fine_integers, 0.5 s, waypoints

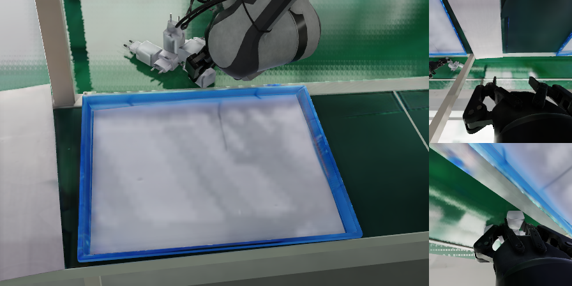R 605 -136 14, 34 25 -91, -60 80 -1, 39. L 352 435 404, 50 0 -87, 1 100 0, 88. Camera -241 30 706, 67 -17 -72, -16 -98 8
60472,-13593,1406,-8679,25770,1821,3921,35181,43519,40392,94,26236,-17,8759

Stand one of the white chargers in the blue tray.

57022,-16063,3406,-8455,25844,1871,0,35181,43518,40393,94,26235,-17,8760
